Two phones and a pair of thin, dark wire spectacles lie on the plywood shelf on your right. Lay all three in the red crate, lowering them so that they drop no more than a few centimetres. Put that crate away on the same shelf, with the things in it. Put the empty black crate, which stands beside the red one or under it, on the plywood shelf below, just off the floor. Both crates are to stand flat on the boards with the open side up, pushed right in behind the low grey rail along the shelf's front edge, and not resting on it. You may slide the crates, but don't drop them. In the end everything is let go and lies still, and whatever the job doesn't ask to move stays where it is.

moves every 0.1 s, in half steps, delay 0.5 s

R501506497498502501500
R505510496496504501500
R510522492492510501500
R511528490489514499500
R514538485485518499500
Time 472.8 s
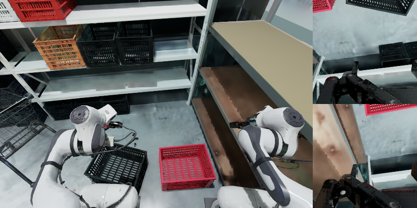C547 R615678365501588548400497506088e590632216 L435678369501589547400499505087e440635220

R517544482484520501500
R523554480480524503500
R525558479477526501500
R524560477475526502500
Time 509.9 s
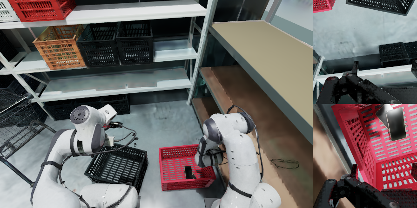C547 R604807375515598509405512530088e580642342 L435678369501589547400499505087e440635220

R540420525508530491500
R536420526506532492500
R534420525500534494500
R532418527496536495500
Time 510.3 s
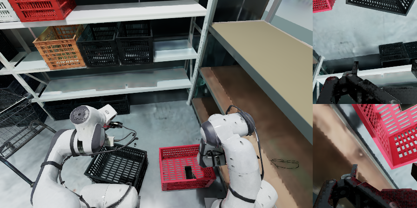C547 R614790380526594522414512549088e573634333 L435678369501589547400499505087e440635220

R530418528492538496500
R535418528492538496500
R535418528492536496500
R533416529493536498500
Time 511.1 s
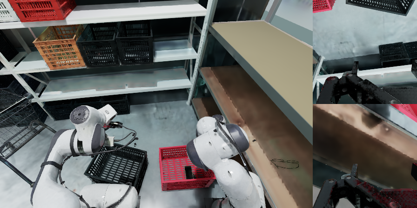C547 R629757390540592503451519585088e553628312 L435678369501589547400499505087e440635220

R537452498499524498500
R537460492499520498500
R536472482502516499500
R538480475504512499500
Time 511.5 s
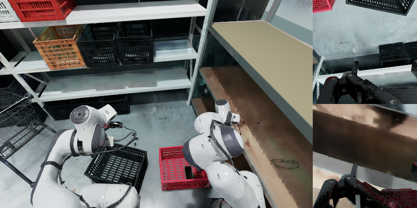C547 R636741394540591487475524594088e550630312 L435678369501589547400499505087e440635220

R541492465506508500500
R541500459506504500500
R542502454509504501500
R540500457508504499500
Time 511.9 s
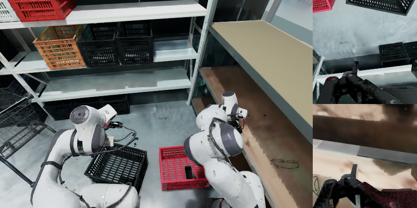C547 R645733392538590480491525597088e552631315 L435678369501589547400499505087e440635220

R541500459508502499500
R541502459508502499500
R541502459509504501500
R543502458509504501500e524478490
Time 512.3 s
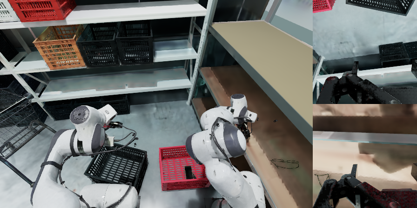C547 R655733382537591481498521598088e554629314 L435678369501589547400499505087e440635220

R545500459508502499500e527478491
R545500457508502499500
R545500457508504499500
R545500459508504499500
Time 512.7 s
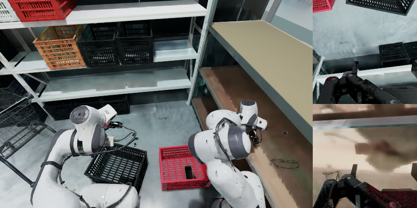C547 R665734371537591484502517599088e556626313 L435678369501589547400499505087e440635220

R547502459508504499500
R547502457508504499500
R545500459508504499500
R545500459508504499500
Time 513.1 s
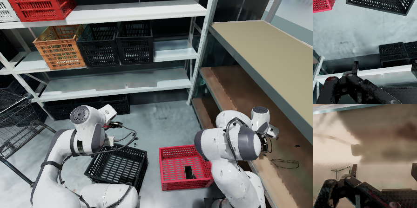C547 R675734361537592487505512599088e562622312 L435678369501589547400499505087e440635220

R527500480
R524500483506500500500
R526496483
R533498472506502498500
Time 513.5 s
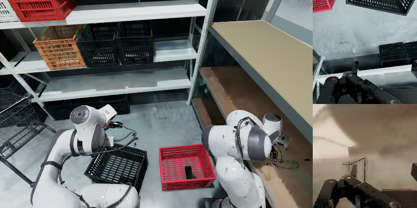C547 R685735350537592490510507599088e568619312 L435678369501589547400499505087e440635220

R520498489
R511498496
R513498494502500499500
R519498487
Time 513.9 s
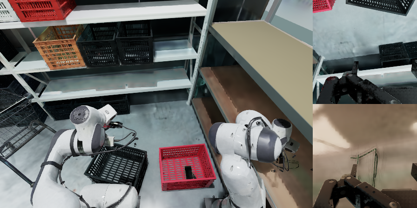C547 R691736344537593492511504599088e574617312 L435678369501589547400499505087e440635220

R516496492504500501500
R511496496
R509496497
R511498496501500497500
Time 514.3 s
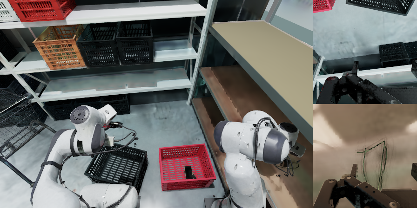C547 R694736341537593493513503599088e578616311 L435678369501589547400499505087e440635220

R513496496
R508498499
R503496503
R502496506
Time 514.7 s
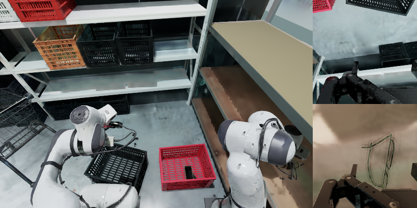C547 R697736338536593494513501599088e581615311 L435678369501589547400499505087e440635220

R502496506
R502496506
R502496506
R501498504
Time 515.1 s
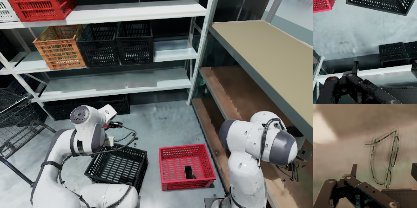C547 R698736337537593494514501599088e582614311 L435678369501589547400499505087e440635220

hold
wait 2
R506506500
R512514498501500502500
R520524496
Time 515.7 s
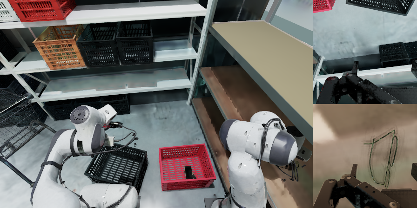C547 R698736337537593494513501599088e582614311 L435678369501589547400499505087e440635220

R522526497501498502500
R516524499
R509514501
R504512501
R503514501
R504516499501500502500
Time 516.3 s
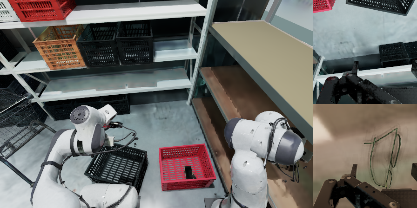C547 R701739337536593495513500599088e587614311 L435678369501589547400499505087e440635220

R502510499
R503508501
R501512502
R500514500
